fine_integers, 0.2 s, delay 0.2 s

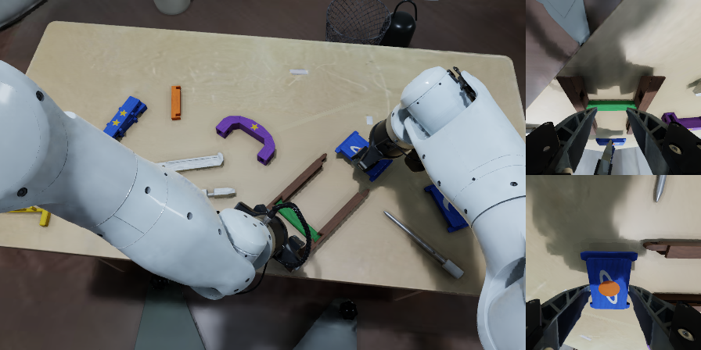R 582 -209 46, 16 21 -96, -81 58 -1, 53. L 392 -71 43, 43 -30 -85, 58 82 0, 43. Camera 181 -62 745, 41 7 -91, 17 -99 0
58155,-20875,4572,-13215,25747,1712,5338,39186,-7135,4330,7922,24795,-2193,4324

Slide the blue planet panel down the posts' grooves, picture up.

57997,-20771,3641,-13187,25740,1739,1302,39185,-7129,4327,7906,24802,-2194,4456
